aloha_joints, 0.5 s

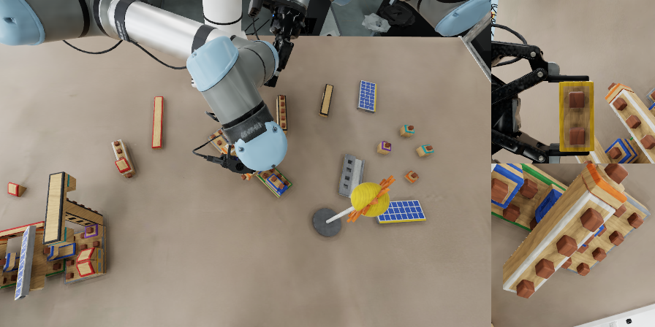R joints 38 -13 51 -134 148 45, 417 44 193, -72 -5 -69, -16 -96 23, 64. L joints -8 -106 -130 -103 -53 16, 357 119 258, 67 -28 -69, -72 -5 -69, 43. Camera 800 5 697, -43 7 -90, 6 100 5
[-0.137, -1.853, -2.266, -1.806, -0.923, 0.284, 0.49, 0.669, -0.235, 0.896, -2.334, 2.579, 0.792, 0.74]

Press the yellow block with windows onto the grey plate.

[-0.213, -2.047, -2.017, -1.891, -0.992, 0.315, 0.49, 0.669, -0.235, 0.896, -2.334, 2.579, 0.791, 0.27]
